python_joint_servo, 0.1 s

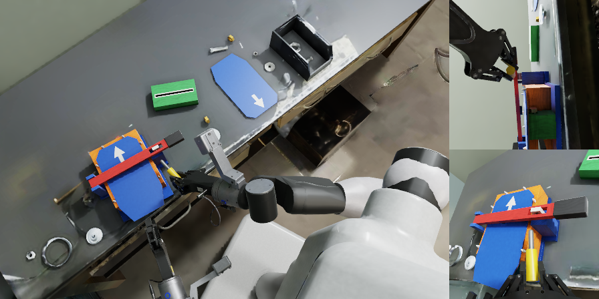R joints -18 17 -25 -127 57 16 -51, 405 -108 95, 82 10 -56, -25 -82 -52, 16. L joints 15 20 25 -92 83 -13 19, 403 24 66, 78 -62 0, 0 1 -100, 29. Camera 193 22 965, 16 -28 -95, -87 -49 0
right.servo_j([-0.312, 0.296, -0.439, -2.208, 0.992, 0.285, -0.886])
right.gripper.move(0.016)
left.servo_j([0.261, 0.344, 0.430, -1.605, 1.457, -0.235, 0.339])
left.gripper.move(0.029)

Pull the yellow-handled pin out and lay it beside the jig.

right.servo_j([-0.341, 0.532, -0.352, -2.272, 1.036, 0.448, -0.781])
right.gripper.move(0.000)
left.gripper.move(0.030)
